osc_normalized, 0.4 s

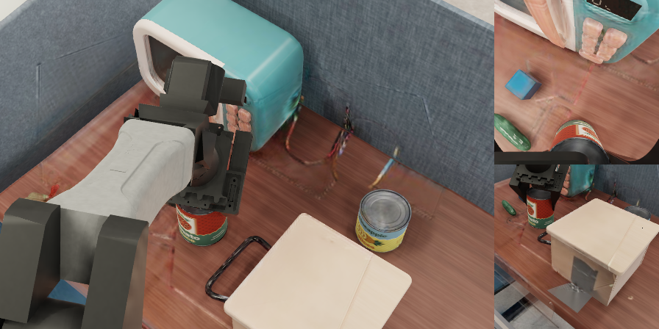R 308 154 54, 38 19 -90, 46 -89 1, 61. Camera -11 -175 849, 43 34 -84, 62 -78 0

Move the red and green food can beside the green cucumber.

[0.000, -0.005, -0.004, 0.000, 0.000, 0.000, -0.31]
